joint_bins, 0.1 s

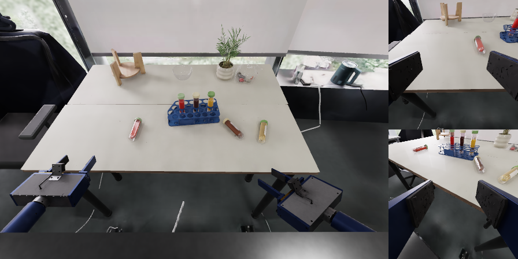R joints -136 44 103 -141 56 25 -17, 390 -240 104, 75 53 -41, 57 -82 0, 56. L joints -44 -88 108 -144 33 33 -21, 451 394 118, 93 -1 -36, -2 -100 -2, 86. Torso joints 531. Base. Head 0 50. Camera 119 -1 663, 65 0 -76, 0 -100 -1

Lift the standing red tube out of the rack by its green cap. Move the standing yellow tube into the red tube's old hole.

128 128 128 128 128 128 128 165 128 128 128 128 128 128 128 255 128 132 128 128 128 128
